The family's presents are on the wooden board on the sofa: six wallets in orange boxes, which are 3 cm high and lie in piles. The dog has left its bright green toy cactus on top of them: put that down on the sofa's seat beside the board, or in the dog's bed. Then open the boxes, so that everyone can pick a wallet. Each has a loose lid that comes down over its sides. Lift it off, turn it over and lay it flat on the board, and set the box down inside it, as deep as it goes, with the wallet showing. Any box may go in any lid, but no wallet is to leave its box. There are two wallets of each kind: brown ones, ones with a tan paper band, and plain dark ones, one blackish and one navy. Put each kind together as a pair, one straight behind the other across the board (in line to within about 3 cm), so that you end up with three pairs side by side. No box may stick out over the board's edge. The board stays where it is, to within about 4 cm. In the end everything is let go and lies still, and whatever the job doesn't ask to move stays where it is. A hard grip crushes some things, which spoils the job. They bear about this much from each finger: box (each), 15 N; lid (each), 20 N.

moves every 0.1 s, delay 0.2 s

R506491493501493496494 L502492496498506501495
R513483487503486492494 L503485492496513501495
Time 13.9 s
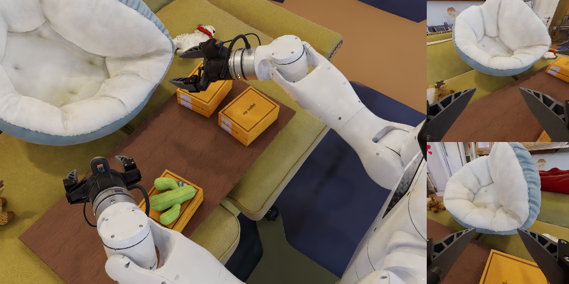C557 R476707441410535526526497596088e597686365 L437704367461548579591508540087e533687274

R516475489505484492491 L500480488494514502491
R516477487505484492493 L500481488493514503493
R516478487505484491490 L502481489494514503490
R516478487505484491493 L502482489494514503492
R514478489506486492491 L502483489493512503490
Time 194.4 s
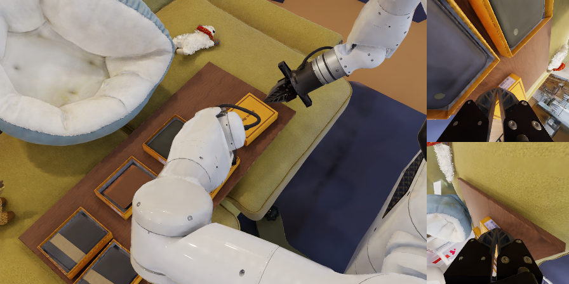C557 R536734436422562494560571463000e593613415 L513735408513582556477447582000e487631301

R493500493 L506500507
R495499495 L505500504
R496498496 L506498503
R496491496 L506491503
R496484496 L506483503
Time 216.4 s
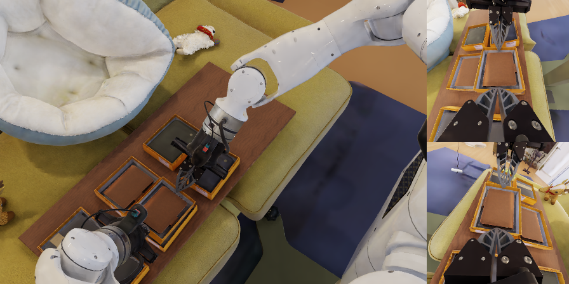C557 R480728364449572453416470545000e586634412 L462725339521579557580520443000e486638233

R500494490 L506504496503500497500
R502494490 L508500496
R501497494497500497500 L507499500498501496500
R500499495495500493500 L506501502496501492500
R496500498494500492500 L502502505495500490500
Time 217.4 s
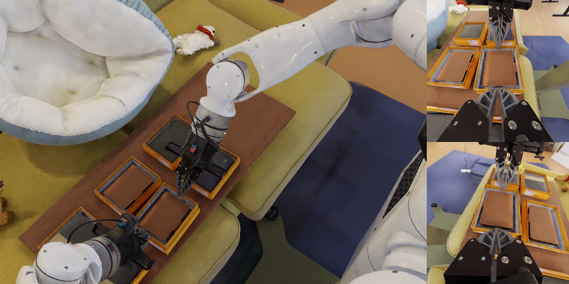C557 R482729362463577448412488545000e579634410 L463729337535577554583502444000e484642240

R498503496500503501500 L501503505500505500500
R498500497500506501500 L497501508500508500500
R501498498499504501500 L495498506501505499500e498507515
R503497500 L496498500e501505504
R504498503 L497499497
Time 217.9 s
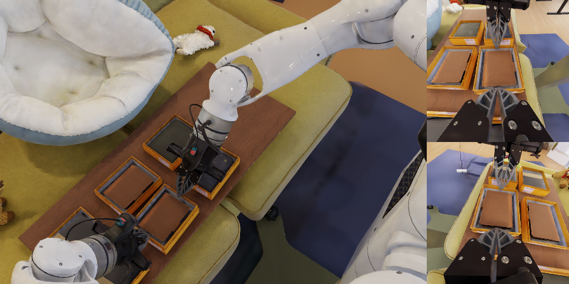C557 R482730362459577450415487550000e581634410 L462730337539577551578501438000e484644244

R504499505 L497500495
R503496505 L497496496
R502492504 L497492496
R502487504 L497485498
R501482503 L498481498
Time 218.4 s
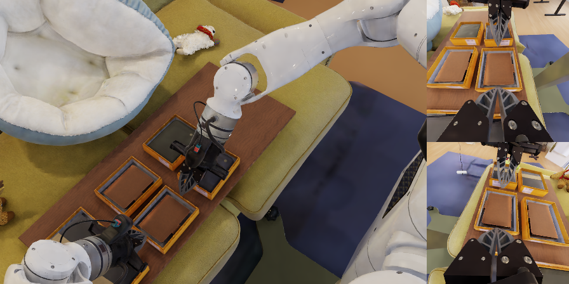C557 R483728363459576450415487550000e583634411 L461729336540576551578501438000e484644244

R500488502e506500502 L498487499
R499495501e504503500 L498495499
hold
hold
hold
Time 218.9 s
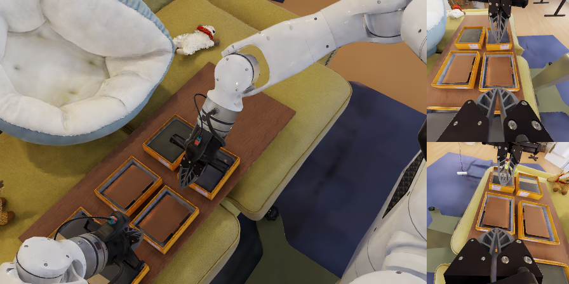C557 R484724363459576450415487550000e585632412 L461725336539576551578501438000e484642241

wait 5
R500492501500504498500 L500492500498496501500
R500483501501509497500 L500484500497493501500
R498471501501513497500 L500475500497490502500
R500466500501515496500 L499470500496487503500
R501463501502515496514 L499467499496488503514
R502463501501515496508 L499468499495488503508
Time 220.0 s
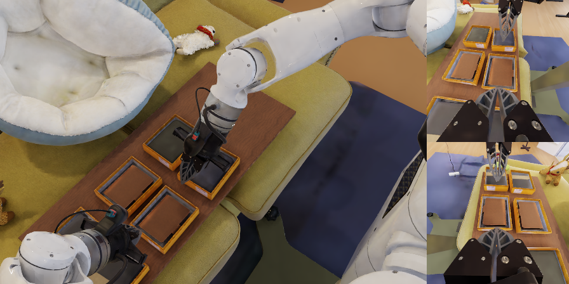C557 R485714365456581462427493568002e589629414 L460715335528581551589499454002e485637234

R503464503501515496522 L498468497495487503523
R505466506502515496518 L498468497496487502518
R507467508502515496530 L496469494496487503530
R509469509501515496521 L495469493495488503521
R512473512501516496530 L494471490495487503530
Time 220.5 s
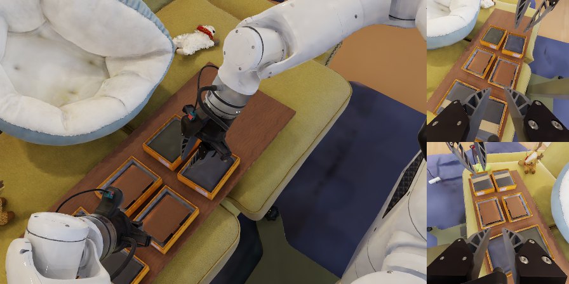C557 R488699369456586476447496585036e593623415 L459701332514586548597498476036e487630227

R515476514501515495521e507461502 L492472489496487503521
R516482519503513495530 L492478485496489502530
R513487519503511497521 L492484487497491502521
R513492513502509497510 L493489488498492502510
R507495507501505498500e504481499 L496494493499496502500
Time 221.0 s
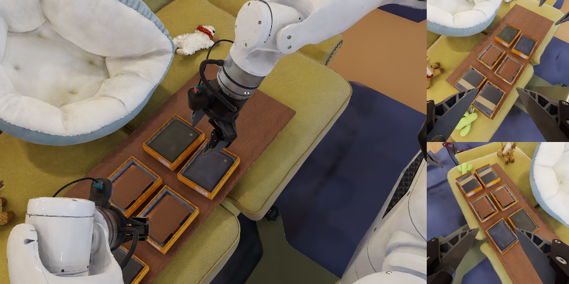C557 R496689376459590489471498596085e597614416 L455689325501591542600500498085e489625223

R506497506501504499500e503480498 L494496492498497502500
R507498508501505499500 L496497492498496501500
R506499508501505499500 L495497492498496501500
R505499506501504499500 L495496494499497502500
R505499505500504499500e501481497 L495497494499497502500
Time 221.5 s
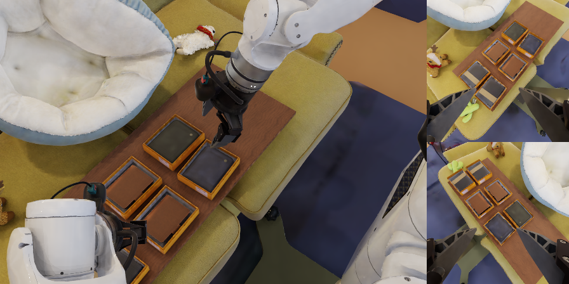C557 R500688380461592494480498598086e599607416 L454688321497592539600501506085e490617220

R505499505500504499500e501477496 L496498493498497501500
R506498508502503498500 L496498494498497501500
R503498505 L496497497
R501499502 L498498499
Re499493498
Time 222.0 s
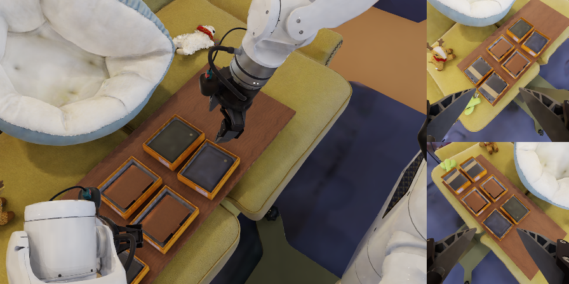C557 R502687382462593497486497599086e600601415 L452687318494593537599503511085e491613220

Re499493498
hold
hold
hold
hold
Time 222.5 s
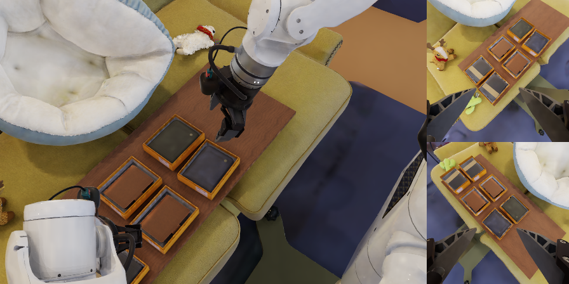C557 R502687382462593497486497599086e600600414 L452687318493593537599503511085e491612219

hold
hold
hold
hold
hold
hold
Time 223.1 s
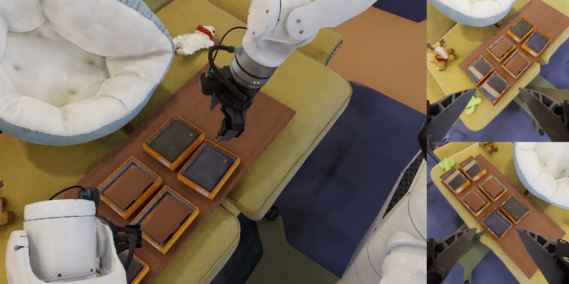C557 R502687382463593497486497599086e600600414 L452687318493593537599503511085e491612220

hold
hold
hold
hold
hold
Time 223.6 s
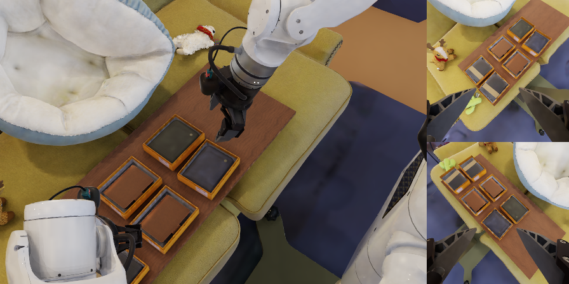C557 R502687382462593497486497599086e600600414 L452687318493593537599503510085e491612220

done
